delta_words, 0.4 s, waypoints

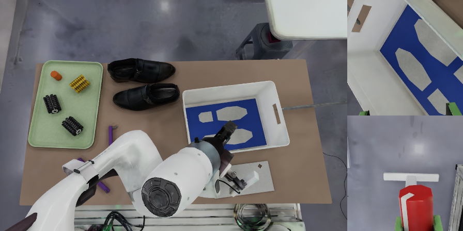R 771 743 243, -5 100 -1, 11 0 -99, 29. L 154 622 83, 51 76 40, -44 63 -64, 70. Camera 847, 0 97 23, 100 0 0

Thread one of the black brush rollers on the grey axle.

R left 11 near 2 tipaway 0 close 29 L left 53 down 2 near 8 tipnear 5 tipleft 6
